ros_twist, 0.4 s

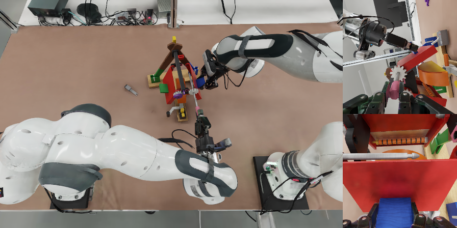R 406 -125 165, -8 51 -86, 99 17 1, 51. L 213 -96 233, 99 10 0, -2 17 -99, 16. Camera -53 19 934, 35 1 -94, 0 -100 -1

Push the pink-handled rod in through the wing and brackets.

right_twist: {linear: {x: -0.004, y: 0.000, z: -0.002}, angular: {x: 0.00, y: 0.00, z: 0.00}}
right_gripper: {position: 0.011}
left_twist: {linear: {x: -0.026, y: -0.003, z: -0.001}, angular: {x: 0.00, y: 0.00, z: -0.01}}
left_gripper: {position: 0.000}
